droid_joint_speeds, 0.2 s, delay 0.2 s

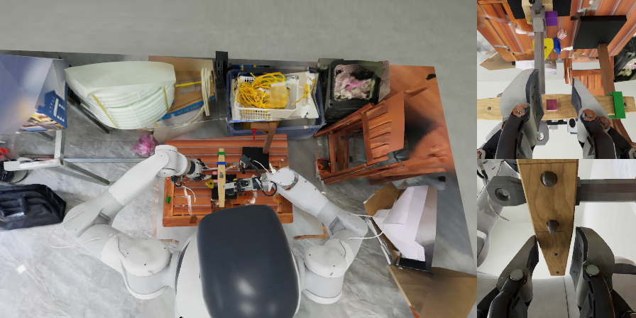R joints -58 -49 22 -92 46 -13 51, 294 60 229, -16 99 0, 0 0 -100, 31. L joints 49 -32 -33 -113 -151 40 53, 359 146 219, 7 -49 -87, 100 7 4, 27. Camera 73 3 1325, 30 1 -95, 4 -100 0

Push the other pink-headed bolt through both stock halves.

[0.00, 0.00, 0.00, 0.00, 0.00, 0.00, 0.00, 0.89, 0.00, -0.06, 0.01, 0.00, 0.00, -0.03, 0.03, 0.98]
